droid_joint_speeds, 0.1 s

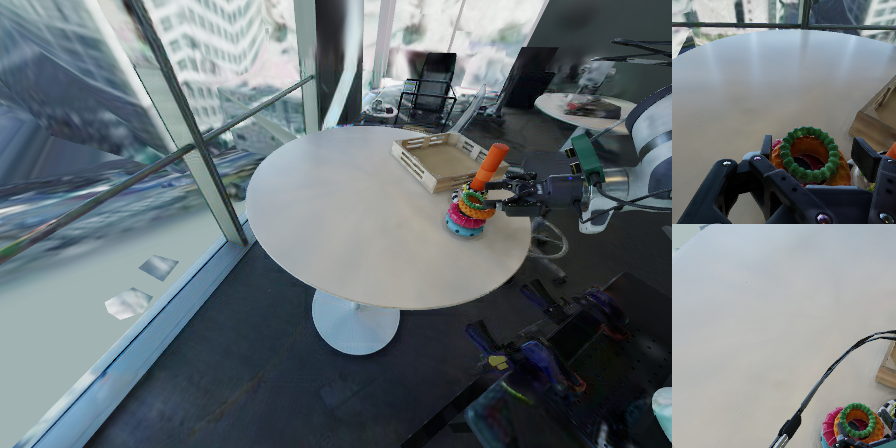R joints -18 8 -5 -153 113 122 21, 494 -39 111, 75 52 -41, 57 -82 1, 78. Camera 279 510 466, 60 -34 -72, -47 -88 2

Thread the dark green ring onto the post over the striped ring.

[0.06, 0.04, 0.00, 0.05, 0.01, 0.09, 0.04, 0.12]
